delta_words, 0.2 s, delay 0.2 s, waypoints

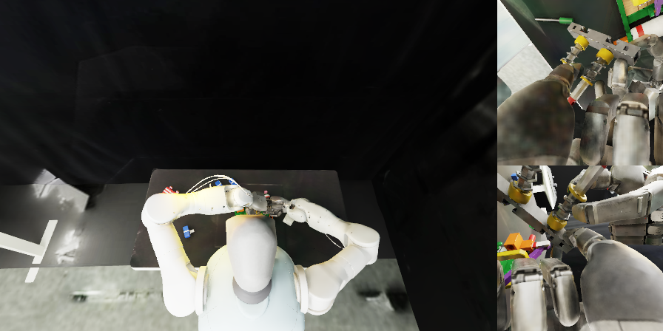R 68 1180 500, -96 -3 -28, 20 -76 -62, 7, tips -32 -89 196, -31 -105 199, -18 -76 102, 2 -77 94, 20 -85 82. L 74 1159 452, 2 100 -2, 90 -1 44, 27, tips -46 82 195, -45 116 196, -20 77 100, 0 79 94, 18 86 83. Camera 1366, 1 84 54, 100 -1 0

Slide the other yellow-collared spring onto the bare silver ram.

R right 0 tipaway 0 close 7t499501501i500501500r500500500 L up 7 near 2 tipaway 0 open 2t500501500i500499500m500500500r500500500
